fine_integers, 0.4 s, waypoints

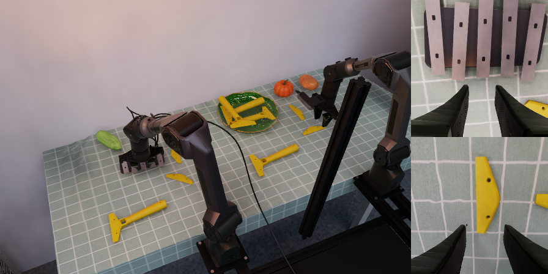R 309 -290 44, -2 0 -100, 100 -1 -2, 40. L 375 410 49, 19 -2 -98, -14 -99 -1, 28. Camera -459 557 1016, 64 -29 -71, -42 -91 0
30856,-28959,4354,-22263,-21946,200,4029,37545,40994,4929,31127,-2235,3033,2795

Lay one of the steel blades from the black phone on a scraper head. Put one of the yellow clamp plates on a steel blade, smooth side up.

30975,-28972,1070,-22283,-22163,110,4026,38209,40782,1466,30963,-2431,3177,2709
